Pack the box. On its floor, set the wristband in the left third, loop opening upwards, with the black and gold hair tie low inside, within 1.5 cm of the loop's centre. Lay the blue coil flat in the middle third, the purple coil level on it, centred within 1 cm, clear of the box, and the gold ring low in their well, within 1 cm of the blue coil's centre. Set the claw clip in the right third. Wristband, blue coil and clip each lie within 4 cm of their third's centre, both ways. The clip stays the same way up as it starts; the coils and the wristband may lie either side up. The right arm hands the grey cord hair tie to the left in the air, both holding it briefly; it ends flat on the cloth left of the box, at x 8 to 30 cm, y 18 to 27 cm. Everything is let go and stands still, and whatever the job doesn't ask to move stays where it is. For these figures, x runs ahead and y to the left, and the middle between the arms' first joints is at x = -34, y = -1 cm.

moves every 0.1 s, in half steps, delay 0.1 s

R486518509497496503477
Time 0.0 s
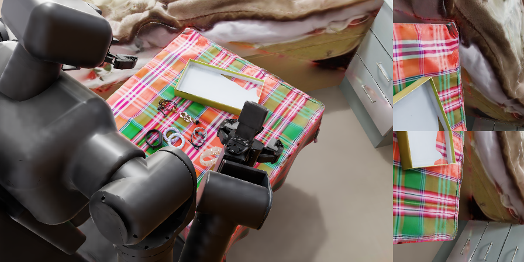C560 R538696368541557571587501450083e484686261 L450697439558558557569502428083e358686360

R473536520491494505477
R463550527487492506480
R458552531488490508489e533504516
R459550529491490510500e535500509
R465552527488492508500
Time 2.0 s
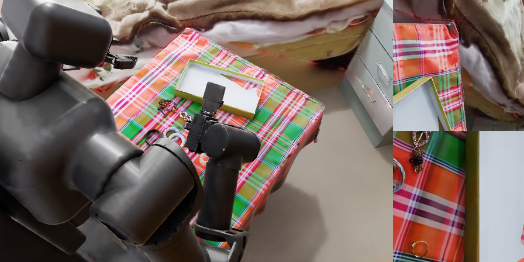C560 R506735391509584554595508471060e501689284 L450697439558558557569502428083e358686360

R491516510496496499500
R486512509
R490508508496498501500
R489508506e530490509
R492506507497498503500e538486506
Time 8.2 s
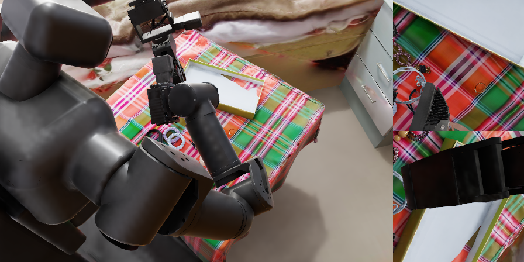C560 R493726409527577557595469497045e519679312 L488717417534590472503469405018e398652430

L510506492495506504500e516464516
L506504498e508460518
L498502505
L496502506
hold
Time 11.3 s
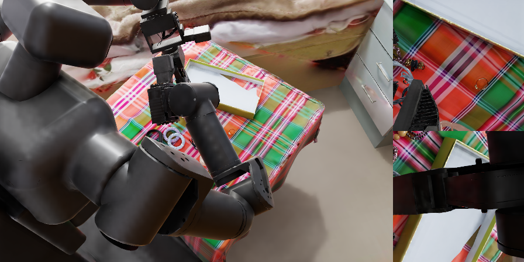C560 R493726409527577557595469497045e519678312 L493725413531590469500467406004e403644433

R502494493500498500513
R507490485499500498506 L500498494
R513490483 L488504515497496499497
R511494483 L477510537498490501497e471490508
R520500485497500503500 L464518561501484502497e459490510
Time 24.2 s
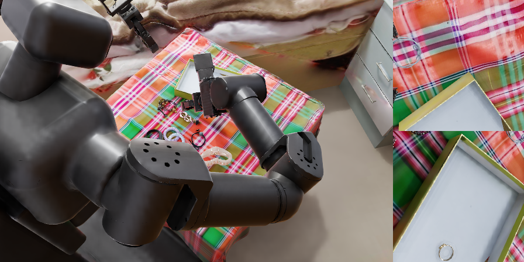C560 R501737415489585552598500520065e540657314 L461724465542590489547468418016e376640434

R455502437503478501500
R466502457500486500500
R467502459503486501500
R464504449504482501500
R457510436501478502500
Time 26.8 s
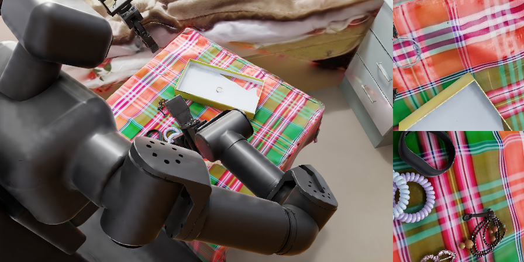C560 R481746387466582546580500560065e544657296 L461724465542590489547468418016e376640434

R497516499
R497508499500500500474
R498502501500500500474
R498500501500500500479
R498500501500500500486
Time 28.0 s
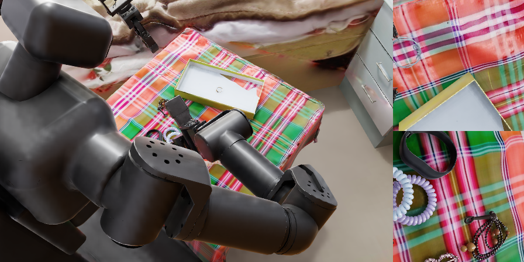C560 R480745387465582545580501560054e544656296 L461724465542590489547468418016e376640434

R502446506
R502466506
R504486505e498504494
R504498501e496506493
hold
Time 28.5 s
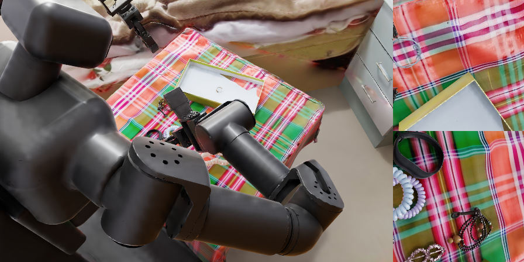C560 R480737387466582546580500560054e545654296 L461724465542590489547468418016e376640434

hold
hold
R512496517500504500490
R525492536497508499490
R538492555497512499490
R546490567497514499490
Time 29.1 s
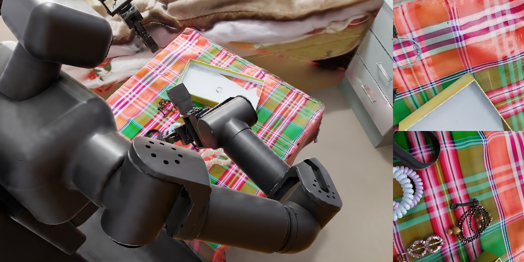C560 R482737390467583545582501558054e545655297 L461724465542590489547468418016e376640434

R545494557497512497490
R543494559497512497490
R544498561496512499490
R547496564496514499490
R549496562496514499490e483508542
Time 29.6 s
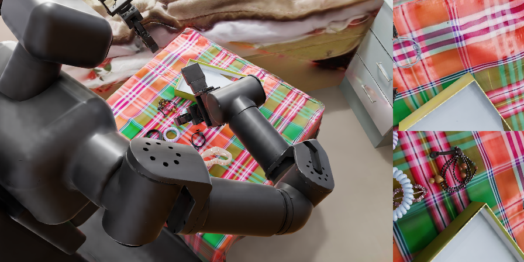C560 R493736406473585546588502548054e543655309 L461724465542590489547468418016e376640434

R547496564497514499490e481510544
R545498563497514499490
R544500561496514499490
R547500562496514499490
R547500562495514498490
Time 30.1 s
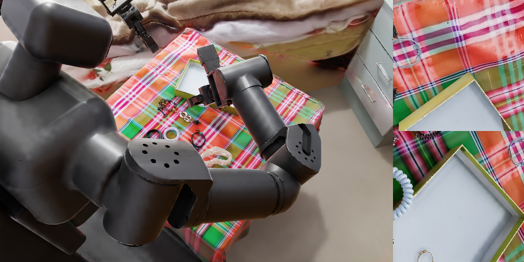C560 R504735421478586545593503538054e538655320 L461724465542590489547468418016e376640434

R549504562495512498490
R547504562496512499490
R548508560496514499490
R538520548495514498490
R529530535497512497490
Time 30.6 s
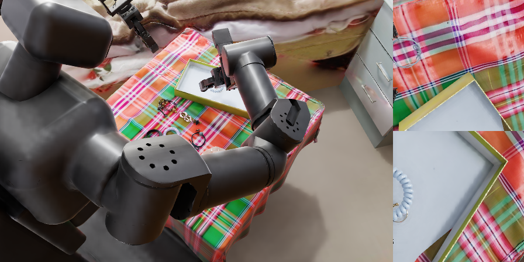C560 R514737436484588544596504527054e532652333 L461724465542590489547468418016e376640434

R520532523497510499490
R512530511498506501490
R503528503498504501490
R499526498
R498518501
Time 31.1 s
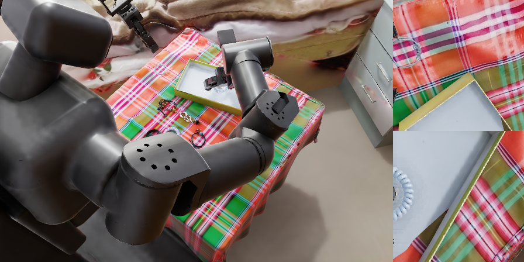C560 R518743440487589543598503521054e527653339 L461724465542590489547468418016e376640434

R500514500
R498512501
R497514499
R498510501
R498510501
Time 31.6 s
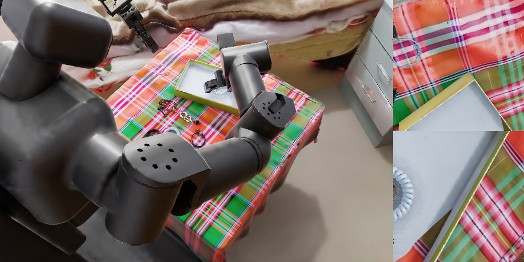C560 R518747440488589543598503521054e526654340 L461724465542590489547468418016e376640434

R498508501
R497508499500500500514
R498506501
R498502501500500500507
hold
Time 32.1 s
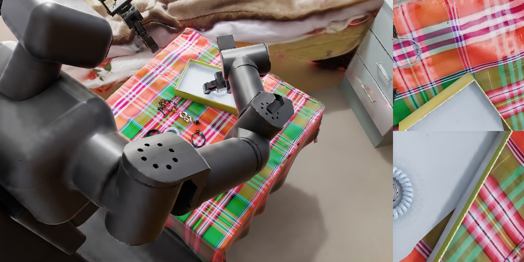C560 R518748440488589543598503521063e525655340 L461724465542590489547468418016e376640434

hold
hold
hold
hold
R499484498 L505506477503500501540
R501468496 L512512454506500500540
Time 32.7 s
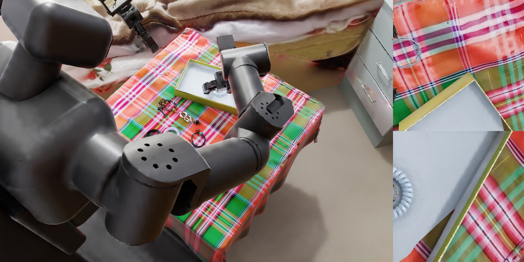C560 R518748439488589543598504521063e525655339 L462724464542590490548468418020e375640434

R516462484499506498500 L517518431506500500540
R525466468499510498500 L515522427507500502523
R525472462498510501500 L515520427507500502511
R525470456498510501500 L515520427507500502500
R527466450499512498500 L515520425507498502500
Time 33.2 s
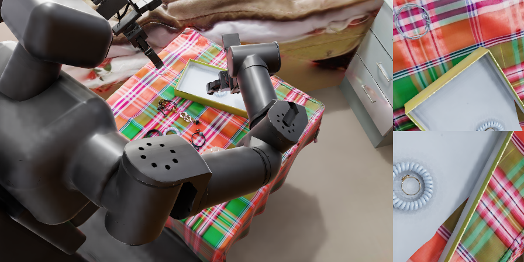C560 R522741432491590542599503515063e532654333 L466728449541591497549476416065e370645431

R532466445499514498500 L516520423507500502500
R518478466500508500500 L509514446
R519476468500508500500 L509516446504500501500
R525472456498512501500 L515518440509498501500e498534482
R536468445497514499500 L518522416507502502500e503542478
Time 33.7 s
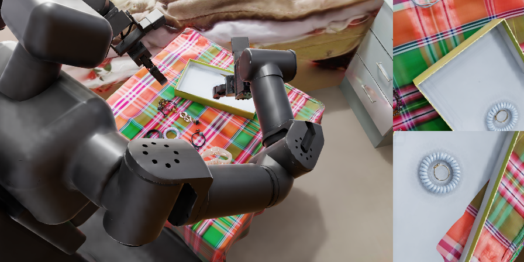C560 R528734421496591541600503505063e537655322 L469732436539592505551483415065e368649428

R522478465499508498500 L513514440
R520476466500508500500 L514512447502500499500
R524472454498512501500 L514516442507498502500
R540468444497514497500 L518520418507500502500
R524478466499508498500e520484466 L513514440
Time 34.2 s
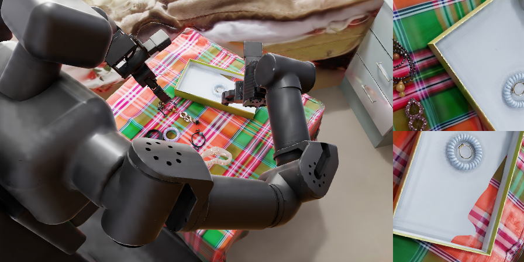C560 R534728409500592540600502495063e541656312 L472735422538592511552489415065e370657424

R523478467499508498500e522478465 L512514443504502501500
R529472454499512498500 L515514440509500501500
R535470448499514498500 L516518418506500500500
R526478466499510498500 L512514443
R518482473499506498500 L509512452503500501500
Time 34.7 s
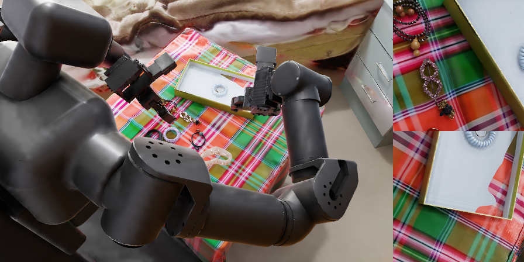C560 R541722398505592538599501485063e546652302 L475738407537591517552494415065e374665420

R516482473500506500500 L510508461505500502500
R520484472499508498500e514476472 L510508454
R516488480499506498500e514476478 L507506466502500499500e511524477
R513490483499504498500 L506506475e508522480
R510492486 L506504475502500499500
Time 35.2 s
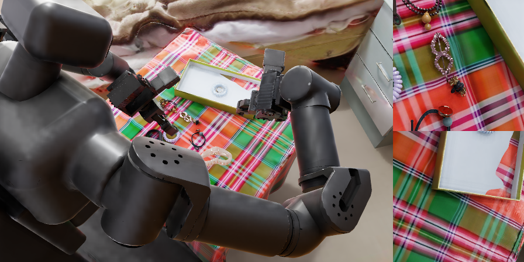C560 R544718392507593537598500480063e548648296 L477740399536591520552498415065e377670416

R509492489500504500500 L506502481
R508492491 L504502482
R508494491 L503504484501500502500
R509494490499502498500 L505504484
R506494492 L504504482
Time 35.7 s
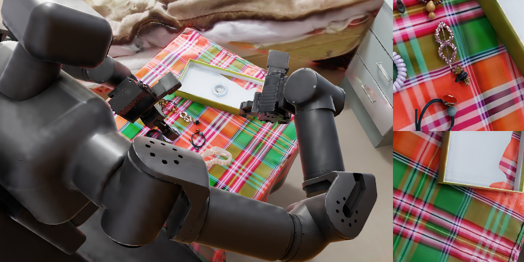C560 R546717390508593537598500479063e549647294 L478741396536591522553499415065e379672414

R505496496 L501502489
R504496499 L501502496
R503498501 L503500497
R504498501 L502500495
R504498501
R503498501
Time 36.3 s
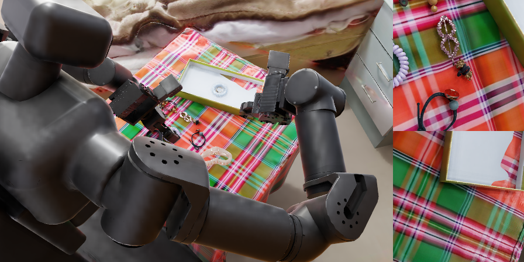C560 R546716388508593536598500478063e549647293 L478741394536591522553500415065e380673413

hold
R504498501
R504498501
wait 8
L499518498
L499534496502500499500
L496538495
L497530497
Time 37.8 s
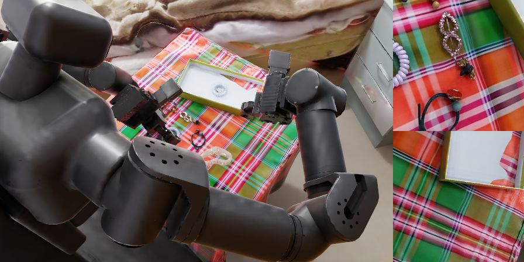C560 R546716389509593536598500478063e549647293 L479745394536590522553500415065e380674412

L500522500
L500516500
L499508498500502500474
L499502498500500500474
L500500500500500500479
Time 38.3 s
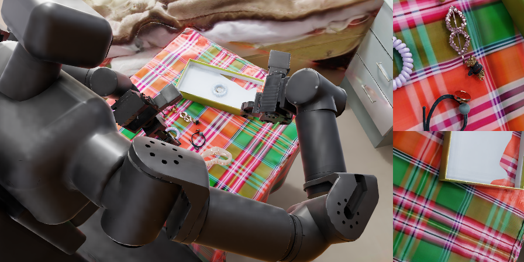C560 R546716389509593536598500478063e549647293 L478749393536590522552500415057e380675410

L500500500500500500487
L500500500500500500487
L500500500500500500487
L500492500
L500484500
L500468500
L501456504
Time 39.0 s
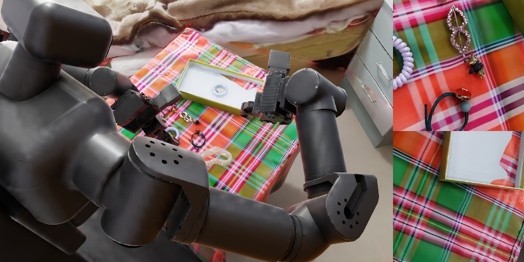C560 R546716389509593536598500478063e549647293 L478748393536591522552500415053e380675411

L502450506
L501448504
L502468506
L504488505
L499498504
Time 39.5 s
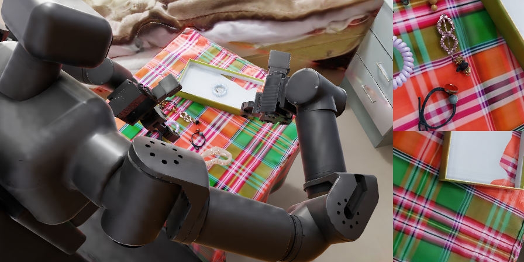C560 R546716389509593536598500478063e549647293 L479738393536590522552500415053e380674413

hold
hold
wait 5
L517498518
L533496535
L547492552
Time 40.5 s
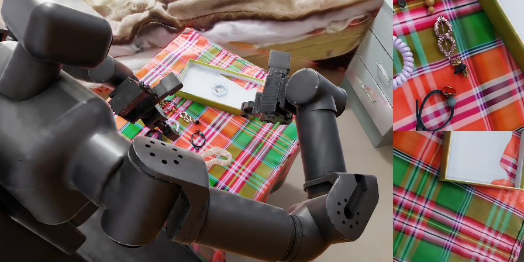C560 R546716389509593536598500478063e549647293 L480738395536591522552500415053e381673414

L552492554
L550494555
L550494555
L552496554
L555496555
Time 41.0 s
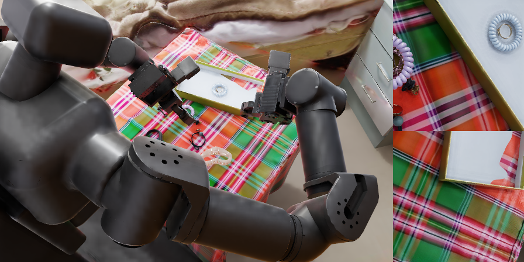C560 R546716389509593536598500478063e549647293 L492737408536591522552500415053e391670418

L536496536
L534496537
L542500543
L553498556
L536498536
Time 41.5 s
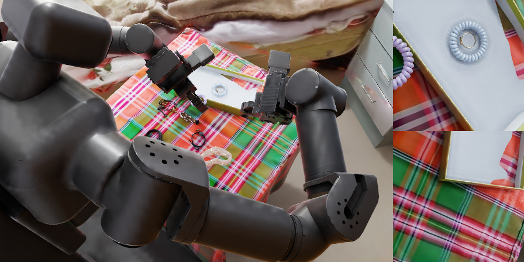C560 R546716389509593536598500478063e549647293 L502737420536591522552500415053e400666420

L534498537e535494497
L542504543e547490495
L554500558
L536496538
L531500536
